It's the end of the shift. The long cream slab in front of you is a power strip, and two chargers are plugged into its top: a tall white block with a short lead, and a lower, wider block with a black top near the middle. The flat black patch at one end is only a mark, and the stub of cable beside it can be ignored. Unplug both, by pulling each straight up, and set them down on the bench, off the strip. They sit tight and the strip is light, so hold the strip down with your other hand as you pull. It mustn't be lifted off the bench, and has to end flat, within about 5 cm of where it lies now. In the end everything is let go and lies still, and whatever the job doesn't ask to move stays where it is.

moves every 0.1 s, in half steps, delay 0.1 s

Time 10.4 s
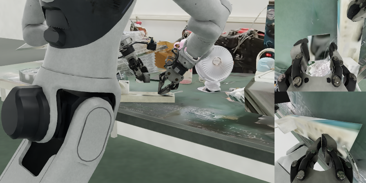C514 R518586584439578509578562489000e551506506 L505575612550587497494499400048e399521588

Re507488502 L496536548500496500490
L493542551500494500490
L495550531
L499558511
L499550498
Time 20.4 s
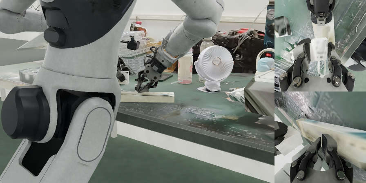C514 R498583586439579508578562490004e549505510 L485572592549587492485499401036e377508581

R546448479500500500508 L500508571503488500490
R543454479501500502508 L499508564502490499490
R543458473503500500522 L500522552502492499490
R545458467501502502521 L501538544500492500490
R545460467500502500513 L500544534500492500490
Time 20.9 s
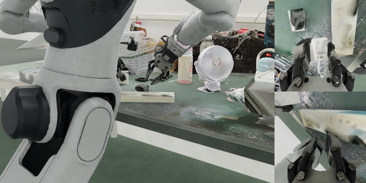C514 R509573580439579508578562490027e559500502 L485576607550587497494500400036e379509583

R545460467500500500520 L501544520
R545458464501500502518 L501544507
R539466472503500500512 L502536499
R530474480503500500510 L502526499
R524476482501500502509 L503520497
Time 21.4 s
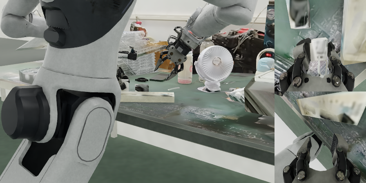C514 R519565572439579508578562489051e567495493 L485585611549587499497501400036e382512583

R516484488501500502506 L502514499
R506492498 L502510499
R497496503 L502506499498500501523
R498496501e503490503 L502502499498500501523
R498496501e503490503 L502502499500500500520
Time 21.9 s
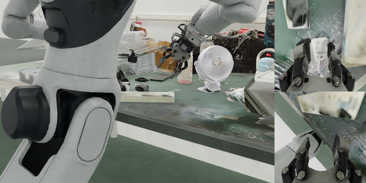C514 R522562570438578508578562490059e569494490 L485588611549587499497500400045e383513582

L502502499500500500505
hold
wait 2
L500478500
L500456500
L498434504
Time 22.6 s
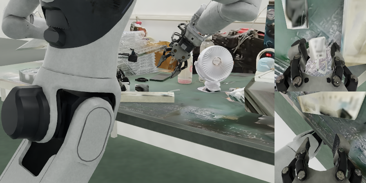C514 R522562570438578508578562490059e570493490 L485587610549587498497499400057e383513582

L494428502
L495440504
Re504486505 L493446504502502499514
Re504484505 L487450503502500499514
L487456503503500500510
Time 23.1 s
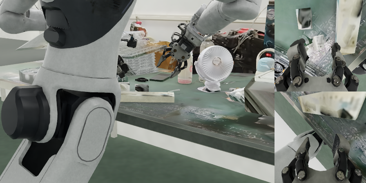C514 R522562570438578509577563490059e570492490 L484572610550587498497499400062e379508585

L487466500
L493476501
L493480501500500500508
L493482501500500500508
L493482504500500500506
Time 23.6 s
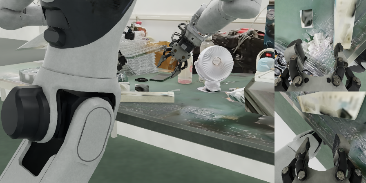C514 R522562570438578508578562490059e570491490 L482564610550587498497499400076e376504585

Re502486506 L493484501
Re502486506 L493486501
L494486500
L496488501
L496492501
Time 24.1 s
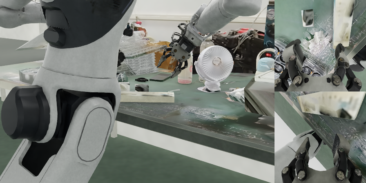C514 R522562570438578508578562490059e571489491 L480560611550587498497499400079e375502585

L497496500
hold
hold
hold
hold
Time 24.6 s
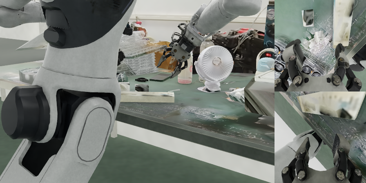C514 R522562570438578508578562490059e571489491 L480559611550587498497499400079e374502585

hold
hold
hold
hold
hold
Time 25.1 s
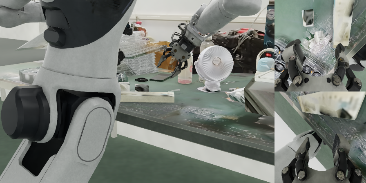C514 R522562570438578508578562490059e571489491 L480559611550587498497499400079e374502585

hold
hold
hold
hold
hold
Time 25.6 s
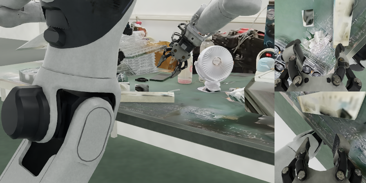C514 R522562570438578508578562490059e571489491 L480559611550587498497499400079e374502585

done
